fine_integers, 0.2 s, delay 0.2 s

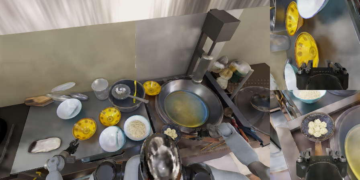R 347 -364 106, 16 56 -81, 96 -27 0, 51. L 266 574 89, 74 -6 -67, -67 5 -74, 41. Camera -118 74 1267, 63 3 -77, 4 -100 -1
34688,-36356,10594,-21392,-16204,-6902,5068,26632,57409,8902,-16675,18078,-8023,4130

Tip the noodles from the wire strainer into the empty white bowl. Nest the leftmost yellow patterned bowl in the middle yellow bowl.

34233,-37777,5914,-21447,-16138,-6761,5026,29200,56999,6591,-16672,18076,-8038,4012
